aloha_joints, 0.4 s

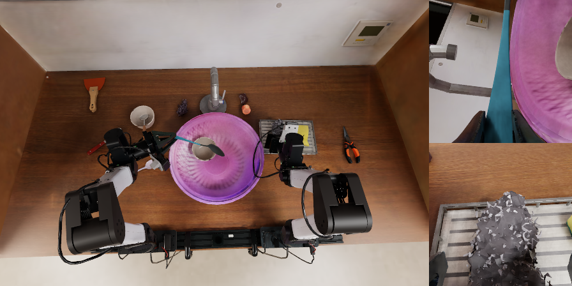R joints 1 95 25 36 6 4, 385 -263 62, 83 -10 -56, -12 -99 0, 85. L joints 11 91 32 33 74 103, 337 151 169, 43 -90 -12, -26 0 -97, 20. Camera 28 25 915, 36 -2 -93, -3 -100 1
[0.188, 1.582, 0.564, 0.579, 1.293, 1.804, 0.21, 0.014, 1.652, 0.434, 0.632, 0.104, 0.063, 0.90]

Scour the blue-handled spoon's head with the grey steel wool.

[0.188, 1.582, 0.564, 0.579, 1.293, 1.804, 0.08, 0.017, 1.768, 0.416, 0.764, 0.113, 0.069, 0.86]
